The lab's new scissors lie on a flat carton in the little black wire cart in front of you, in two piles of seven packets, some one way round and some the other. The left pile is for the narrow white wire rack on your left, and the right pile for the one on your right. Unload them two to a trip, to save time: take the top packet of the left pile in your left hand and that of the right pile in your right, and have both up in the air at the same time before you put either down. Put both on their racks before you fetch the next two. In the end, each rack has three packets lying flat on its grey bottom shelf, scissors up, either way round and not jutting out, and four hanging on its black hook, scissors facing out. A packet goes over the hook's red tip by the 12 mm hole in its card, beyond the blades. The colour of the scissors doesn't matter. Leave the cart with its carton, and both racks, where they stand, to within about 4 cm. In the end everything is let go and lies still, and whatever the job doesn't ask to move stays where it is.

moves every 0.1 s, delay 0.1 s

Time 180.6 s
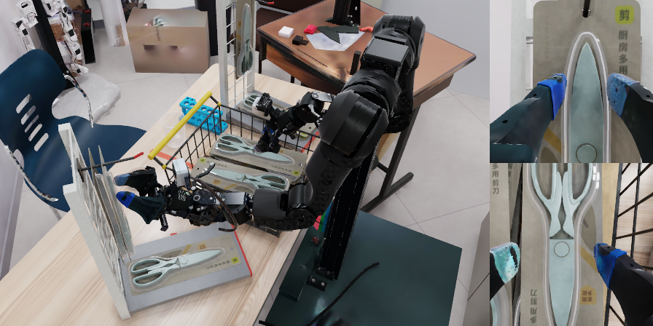C545 R512701470442578523537500593062e596669462 L440646384426437476469500595034e531669390

R502503498
R501502499
hold
hold
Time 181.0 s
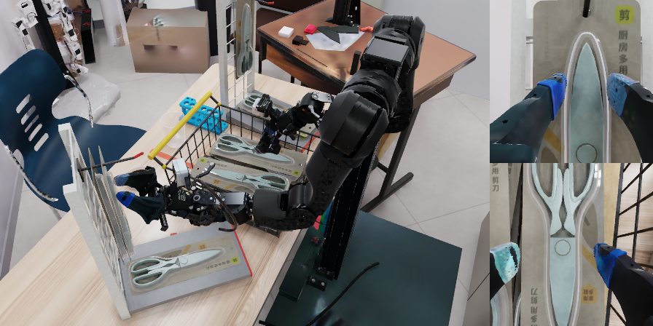C545 R512701470442578523537500593062e596669462 L440646384426437476469500595034e531669390

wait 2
L500501500500500500514
L500501500500500500514
L500501500500500500526
L501500501500500500517
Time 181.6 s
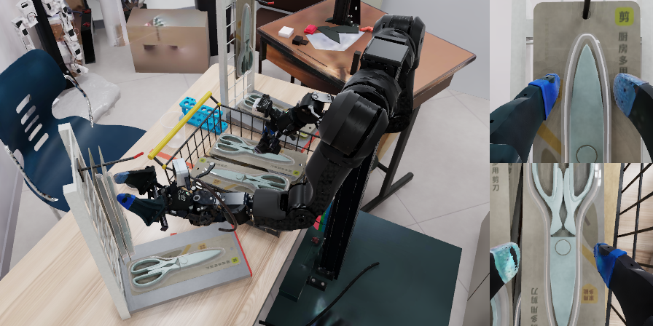C545 R512701470442578523537500593062e596669462 L440646384426437476469500595049e531669390

L513501506500500499509
L524503511500501498500
R501510500 L525512515501502493500
R501520500 L521515518501503490500
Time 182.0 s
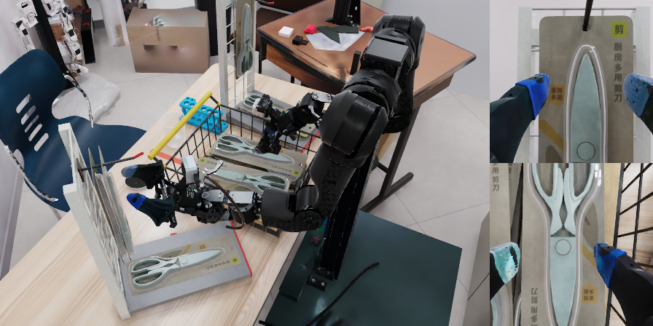C545 R512702470442578523536500593062e596669462 L445646386425438477470500595061e536670389

R503525500500500498500 L516516520500505488500
R504523500 L514518522500506486500
R502516500500501499495 L513520522500505485500
R501511500500501499495 L513521523501505485500
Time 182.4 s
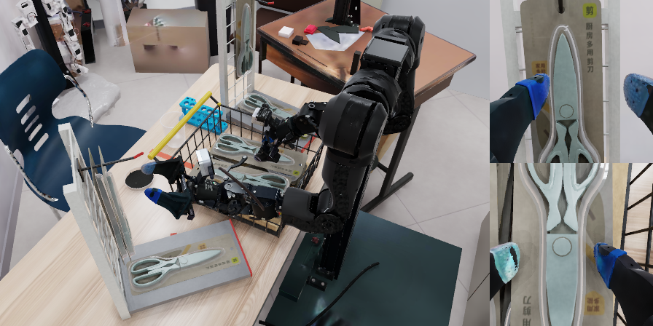C545 R512710470442578523536500593061e596669462 L451652394415451482476505597061e547671388

R501506500499500499476 L512521522501506485500
R503506501499500498479 L512521522501506485500
R503505501500500498465 L512521522500506484500
R503506499500500498475 L513521523500506484500
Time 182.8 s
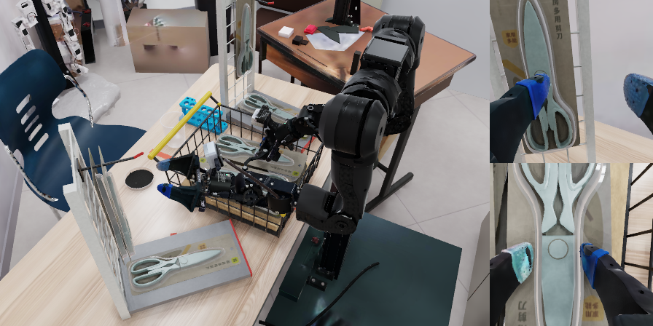C545 R511710470441578523537500593038e596669461 L455660403405470489486509599061e554671388

R503502500500500498477 L514520523500505485500
R503499500500500498477 L514520524501505485500
R503484499499500498477 L514520524501506485500e507498496
R502470499 L514520523501506485500e505498495
